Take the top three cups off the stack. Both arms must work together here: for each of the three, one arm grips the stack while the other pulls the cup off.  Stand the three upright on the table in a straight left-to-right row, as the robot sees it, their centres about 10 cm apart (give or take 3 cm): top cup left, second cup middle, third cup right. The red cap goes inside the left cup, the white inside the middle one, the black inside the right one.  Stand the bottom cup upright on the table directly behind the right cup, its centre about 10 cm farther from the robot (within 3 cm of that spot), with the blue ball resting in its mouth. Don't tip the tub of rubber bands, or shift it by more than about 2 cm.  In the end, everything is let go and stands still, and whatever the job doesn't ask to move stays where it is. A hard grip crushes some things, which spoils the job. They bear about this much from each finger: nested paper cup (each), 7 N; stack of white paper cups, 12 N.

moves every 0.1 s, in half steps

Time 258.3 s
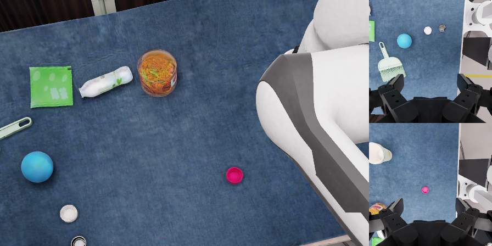C565 R547688338497600502518503402085e573605221 L425689314499600501522501402085e449604198

R511512517498500508500 L517506514
R521522534497500514500 L534512530
R540540558495500523500 L560522553
R545548572493498529500 L571526565
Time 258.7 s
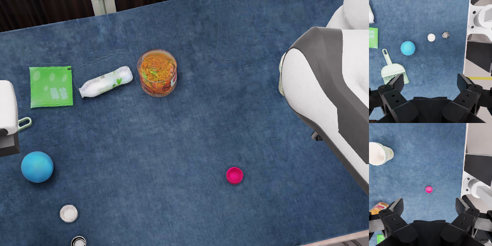C565 R552694345485599500518502402085e573602230 L434692321499600501522502402085e448602204

R548552579492498533500 L579526569
R545554580492498533500 L579526569
R539554579493498531500 L577526569
R542558577493498531500 L578528571498502498500
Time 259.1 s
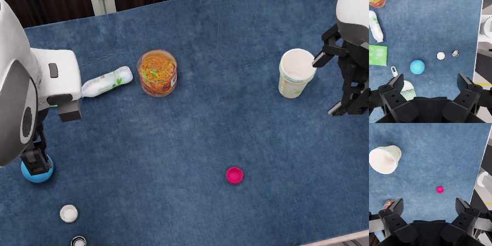C565 R562706361462592494518501402085e573598257 L450698335499600501521501402085e447598220

R540560577492498533500 L578528571
R539560579494498534500 L578526571
R538564576494498534500 L576526571
R536566574492500533500 L576526571
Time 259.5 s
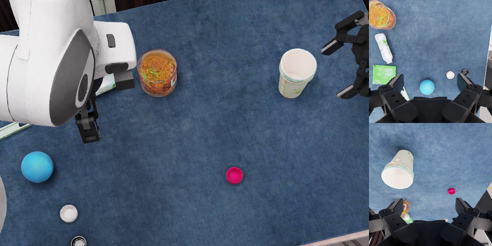C565 R570720375442580490518501402085e568605288 L467703350500600501520501402085e447598239

R535570572492498533500 L576526571
R533572571492498533500 L578526571
R524574567492498533500 L576526571
R521574562495498532500 L576528571
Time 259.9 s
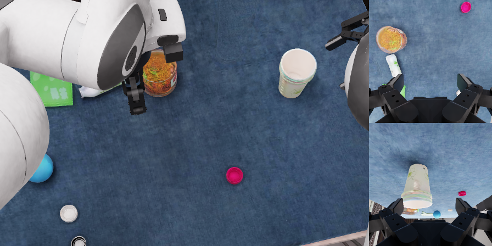C565 R576736389424563485519500402085e573624316 L484709364500600501520501402085e448602258

R515566551496498528500 L576528571
R509556541495500521500 L578526571498502502500
R506538528496500516500 L575524568
R501528521497500512500 L573524568
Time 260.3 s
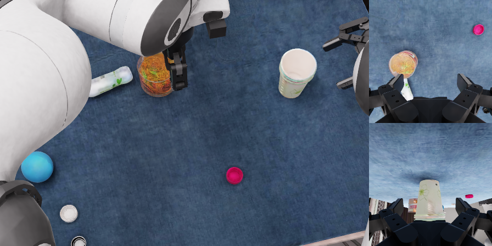C565 R578747396416551483519500402085e581641326 L500715378500600500519500402085e451611276

R500510510 L561520557
R501502504 L552518551
L535512537
L525510526
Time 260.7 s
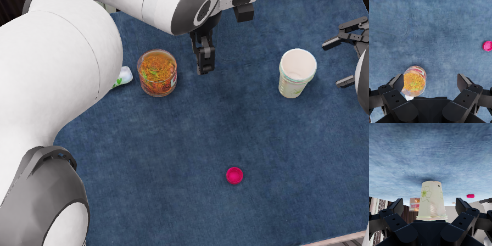C565 R578748397415550483519500402085e582644327 L510719387500600500519500402085e455620286

L510504510
L501500504
hold
hold
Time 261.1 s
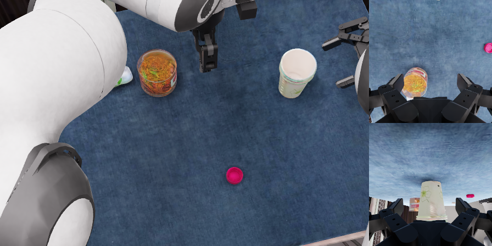C565 R578748397415550483519500402085e582644327 L511719388500600500520500402085e456621287

hold
R483508494
R466514488
R448516486
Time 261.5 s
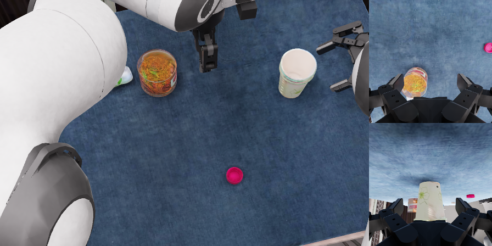C565 R574750395415549482520499402085e581643327 L511719388499600500520500402085e456621287

R447510488
R465504492
R477502495
R478500497
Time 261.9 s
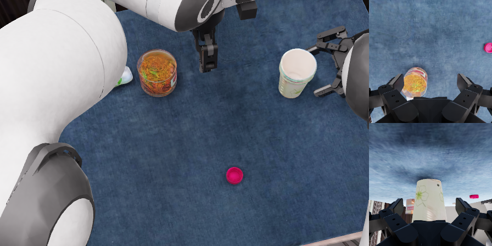C565 R566751393415549483520499402085e577640326 L511719388499600500520500402085e456621287

R474500496
R476502497
R484502498
R488500497
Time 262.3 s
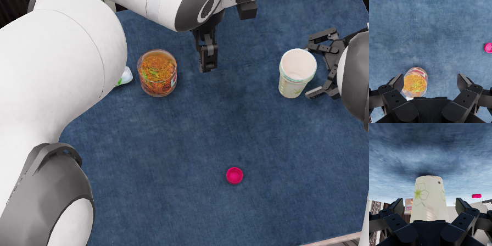C565 R562751392415549483520499402085e575638326 L511719388499600500520500402085e456621287

R486500499
R482500498
R484500498
R492500498
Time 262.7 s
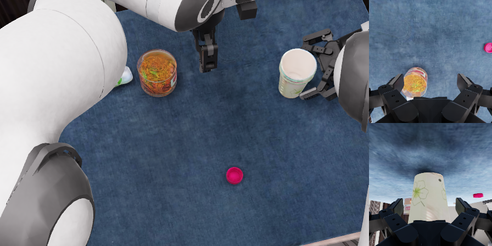C565 R559751391415550483520499402085e574637325 L511719388499600500520500402085e456621287

hold
hold
hold
hold
R500500502500500500475
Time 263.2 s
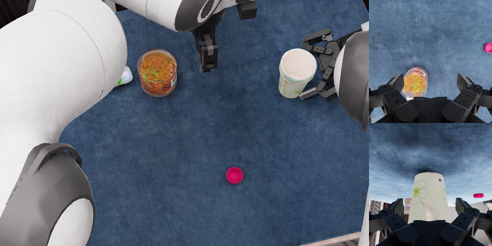C565 R559751392415550483519500402083e574637325 L511719388499600500520500402085e456621287

R500500502500500500475
R500500500500500500478
R500500500500500500487
hold
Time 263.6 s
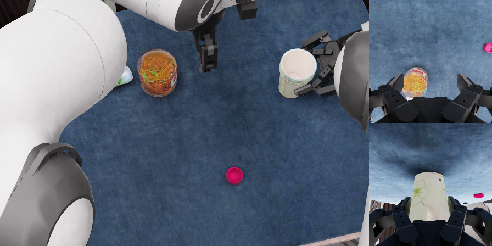C565 R559751392415550483519500402060e574637325 L511719388499600500520500402085e456621287

hold
R488484499
R478468499
R443462497
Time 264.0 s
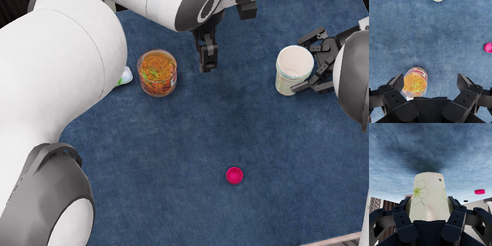C565 R556747392415549483519500402059e572634324 L511719388499600500520500402085e456621287

R421472496
R403490494
R403498494
R409502496
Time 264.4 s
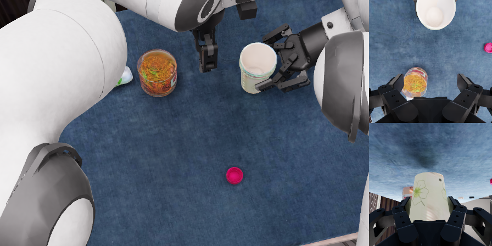C565 R536744391415550483520500402059e565629320 L511719388499600500520500402085e456621288

R415506495
R429510496 L519504504
R441512497 L537508508500498498500
R463514500 L549530509500496500500
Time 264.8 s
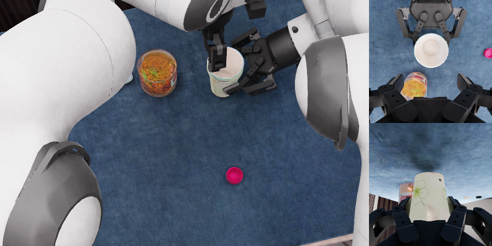C565 R521747390415550483520500402059e560628320 L516720389500600500521500402085e458624289

R477518501 L543550510500494500500
R494512501 L525558508
R500504502 L511554507500496498500
L497536503
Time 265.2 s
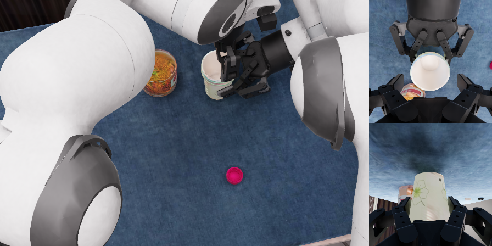C565 R520749390415550483519500402059e559629320 L521732390500600499524499403085e462630293

L500528502
L502514500
L502504500
hold
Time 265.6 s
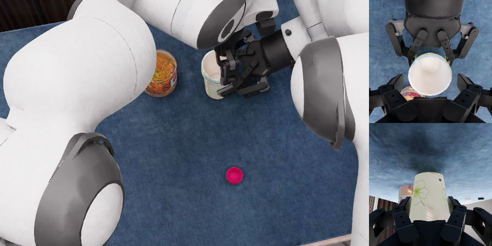C565 R520748390415550483519500402059e559629320 L521734390500600499524499403085e462631294

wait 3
L502504500
L504510501
L504510501
L503504503
L502498502498500500483
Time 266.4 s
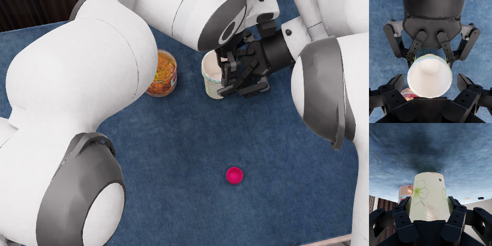C565 R520748390415550483519500402059e559629320 L521735390500600500524499403083e462631295

L500498502498500502483
L500500500498502500487
hold
hold
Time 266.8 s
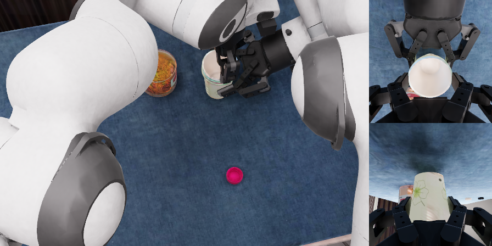C565 R520748390415550483519500402059e559629320 L521735390500600499523499403068e462632295

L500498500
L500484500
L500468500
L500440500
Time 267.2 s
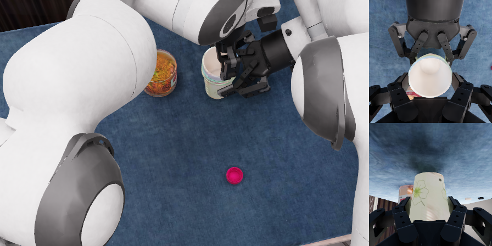C565 R520748390415550483519500402059e559629320 L521731391501600499523499403068e462630294

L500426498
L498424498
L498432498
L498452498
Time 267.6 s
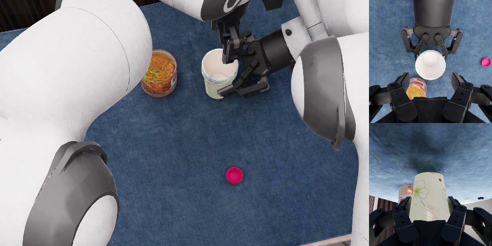C565 R520748390415550483519500402059e559629320 L521716391500600499523499403068e461626291

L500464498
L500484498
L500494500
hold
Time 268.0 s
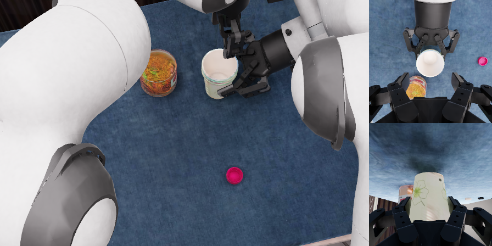C565 R520748390415550483519500402059e559629320 L522713391500600499523499403068e461625290

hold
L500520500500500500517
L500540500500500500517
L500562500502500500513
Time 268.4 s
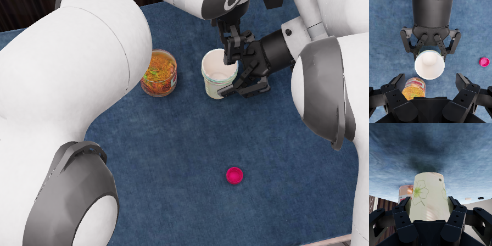C565 R520748390415550483519500402059e559629320 L522718390501600498523498403083e461626291

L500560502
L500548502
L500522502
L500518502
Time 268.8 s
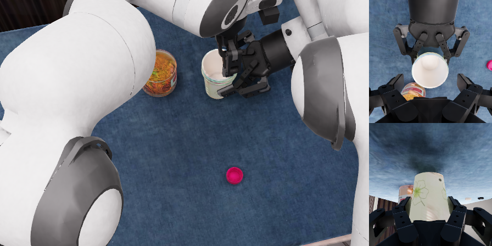C565 R520748390415550483519500402059e559629320 L521727390501600499523499403085e462629293

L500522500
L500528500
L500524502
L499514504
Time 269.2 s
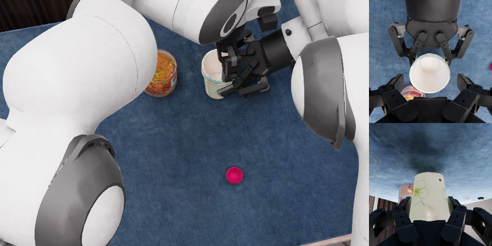C565 R520748390415550483519500402059e559629320 L521732390501600499523499403085e462630294

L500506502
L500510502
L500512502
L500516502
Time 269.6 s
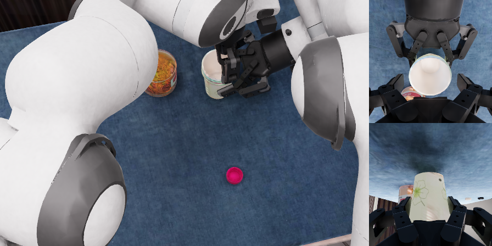C565 R520748390415550483519500402059e559629320 L521734390501600499523499403085e462631294

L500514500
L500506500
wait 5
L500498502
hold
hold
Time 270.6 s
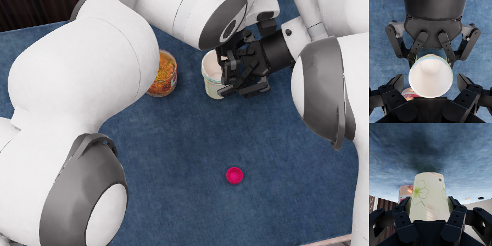C565 R520748390415550483519500402059e559629320 L521735391500600500523499403085e463631295

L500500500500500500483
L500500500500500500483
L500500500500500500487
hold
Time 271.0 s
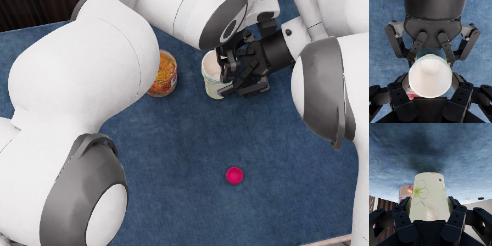C565 R520748390415550483519500402059e559629320 L521735391500600499523499403068e463631294

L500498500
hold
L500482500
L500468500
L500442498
